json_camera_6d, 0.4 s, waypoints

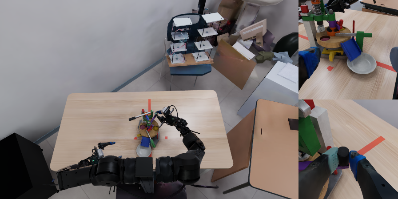R 51 91 1212, -73 -33 60, 62 -68 39, 14. L -185 291 1041, 87 -41 27, 49 75 -45, 83. Camera 1224, -2 -52 -86
{"right": {"position": [0.051, 0.091, 1.212], "rotation": [-0.277, -0.657, -0.701, 0.620, -0.680, 0.393], "gripper": 0.014}, "left": {"position": [-0.185, 0.291, 1.041], "rotation": [0.016, -0.527, -0.850, 0.486, 0.747, -0.454], "gripper": 0.083}}

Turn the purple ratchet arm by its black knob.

{"right": {"position": [0.082, 0.117, 1.198], "rotation": [-0.269, -0.666, -0.696, 0.620, -0.673, 0.403], "gripper": 0.000}, "left": {"position": [-0.185, 0.290, 1.041], "rotation": [0.015, -0.526, -0.850, 0.487, 0.746, -0.453], "gripper": 0.084}}
